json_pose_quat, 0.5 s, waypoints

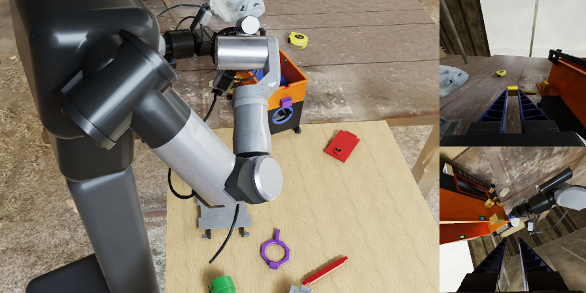R 360 119 264, 28 77 -57, -74 55 39, 28. L 484 305 144, 99 -8 -9, -8 -100 1, 23. Camera -108 -718 895, 32 61 -73, 89 -46 0
{"right": {"position": [0.360, 0.119, 0.264], "rotation": [0.304, -0.315, 0.827, 0.351], "gripper": 0.028}, "left": {"position": [0.484, 0.305, 0.144], "rotation": [0.029, 0.739, -0.026, 0.673], "gripper": 0.023}}

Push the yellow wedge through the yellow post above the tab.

{"right": {"rotation": [0.304, -0.315, 0.827, 0.352], "gripper": 0.029}, "left": {"position": [0.492, 0.297, 0.147], "rotation": [0.028, 0.720, -0.027, 0.693], "gripper": 0.000}}
